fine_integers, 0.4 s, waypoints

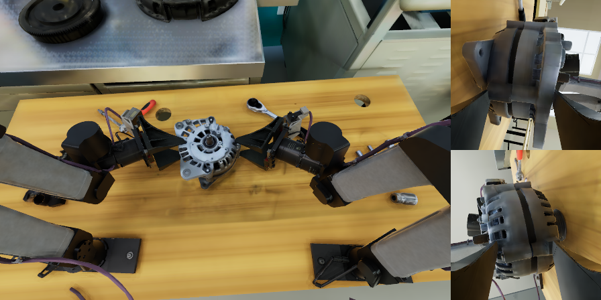R 262 -43 75, 50 83 -23, -14 -19 -97, 61. L 253 120 82, 48 -86 -18, 10 -15 98, 69. Camera 43 -16 541, 41 3 -91, 3 -100 -3
26229,-4328,7460,-17496,5070,-3733,6114,25253,11962,8209,17072,4568,3639,6901

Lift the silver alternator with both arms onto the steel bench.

26553,-4017,11509,-16443,4326,-4156,2275,25755,11613,12091,16331,3467,4228,2850
